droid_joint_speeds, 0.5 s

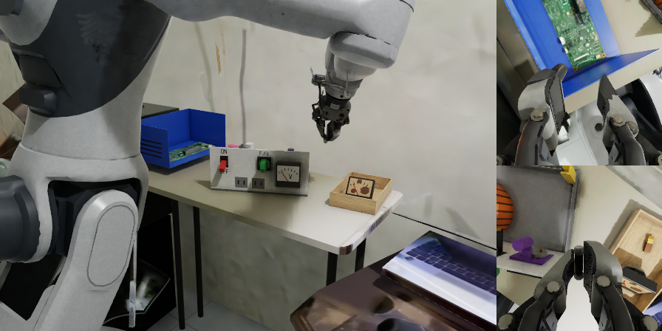R joints -22 -25 14 -97 -10 -5 48, 472 -248 159, 35 39 -85, 60 -79 -12, 8. L joints -40 26 58 -133 17 1 -41, 302 290 195, 48 -38 -79, -38 -90 20, 28. Camera -517 -756 445, 75 58 -32, 61 -79 0

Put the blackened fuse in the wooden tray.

[-0.08, 0.02, 0.02, 0.29, 0.09, -0.05, -0.18, 1.00, 0.00, 0.00, 0.00, 0.00, 0.00, 0.00, 0.00, 0.77]
